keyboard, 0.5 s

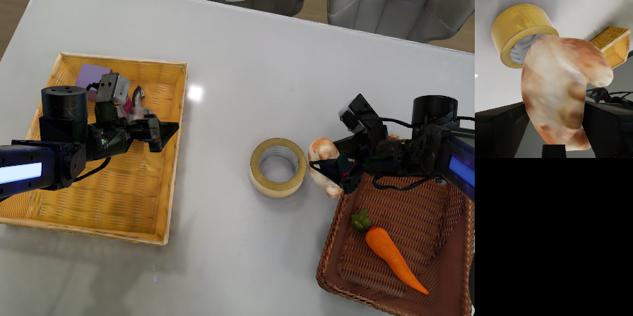R 143 732 274, -79 57 24, -54 -45 -71, 46. L -137 745 335, 65 60 47, -75 61 26, 75. Camera 895, 0 94 35, 100 0 0

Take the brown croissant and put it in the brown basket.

R> d56 f14 s7 i4 q3 l19 x16 L> a38 f11 w34 k8 q11 j14 x1
